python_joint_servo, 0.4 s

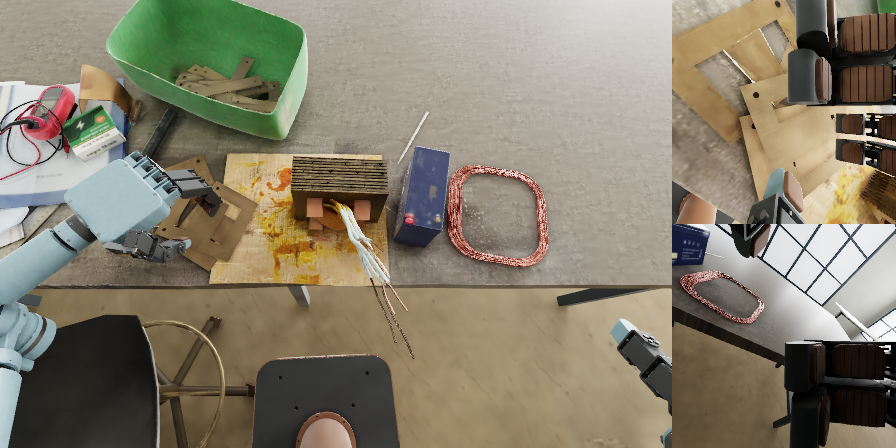R joints 89 -93 33 69 -97 -132 -37, 277 -422 177, 80 0 -60, 0 100 0, 145, tips -79 -43 124, -125 -204 91, -101 -217 86, -14 -82 62, 5 -92 53. L joints -98 -95 -118 64 -85 -69 -69, 490 202 50, -9 -9 -99, 91 -40 -4, 52, tips -74 74 108, -81 136 115, -57 147 113, -12 83 61, 8 92 53. Camera 282 -20 562, 36 -4 -93, -4 -100 2
right.servo_j([1.548, -1.618, 0.572, 1.211, -1.689, -2.297, -0.641])
right.gripper.move(0.145)
right.move_thumb(-0.079, -0.043, 0.124)
right.move_index(-0.125, -0.204, 0.091)
right.move_middle(-0.101, -0.217, 0.086)
right.move_ring(-0.014, -0.082, 0.062)
right.move_little(0.005, -0.092, 0.053)
left.servo_j([-1.713, -1.665, -2.051, 1.112, -1.483, -1.198, -1.210])
left.gripper.move(0.052)
left.move_thumb(-0.074, 0.074, 0.108)
left.move_index(-0.081, 0.136, 0.115)
left.move_middle(-0.057, 0.147, 0.113)
left.move_ring(-0.012, 0.083, 0.061)
left.move_little(0.008, 0.092, 0.053)

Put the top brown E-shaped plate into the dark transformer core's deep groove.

left.servo_j([-1.743, -1.641, -2.071, 0.945, -1.532, -1.207, -1.068])
left.gripper.move(0.053)
